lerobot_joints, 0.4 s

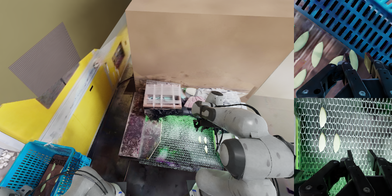R joints -22 -7 16 -146 8 125 -4, 379 -331 143, -23 11 -97, 14 99 8, 32. L joints -40 -48 136 -121 65 131 24, -65 807 -60, -19 -13 -97, -43 90 -3, 31. Camera -77 33 1129, 62 1 -79, -2 -100 -3
{"right_j1.pos": -22.4, "right_j2.pos": -7.0, "right_j3.pos": 16.0, "right_j4.pos": -146.0, "right_j5.pos": 8.4, "right_j6.pos": 124.6, "right_j7.pos": -3.9, "right_grip.pos": 36, "left_j1.pos": -40.5, "left_j2.pos": -47.7, "left_j3.pos": 136.4, "left_j4.pos": -121.3, "left_j5.pos": 65.1, "left_j6.pos": 130.7, "left_j7.pos": 24.3, "left_grip.pos": 36}

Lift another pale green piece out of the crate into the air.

{"right_j1.pos": -22.4, "right_j2.pos": -7.0, "right_j3.pos": 16.0, "right_j4.pos": -146.0, "right_j5.pos": 8.4, "right_j6.pos": 124.6, "right_j7.pos": -3.9, "right_grip.pos": 36, "left_j1.pos": -42.6, "left_j2.pos": -50.1, "left_j3.pos": 139.0, "left_j4.pos": -120.0, "left_j5.pos": 68.1, "left_j6.pos": 132.2, "left_j7.pos": 21.0, "left_grip.pos": 37}
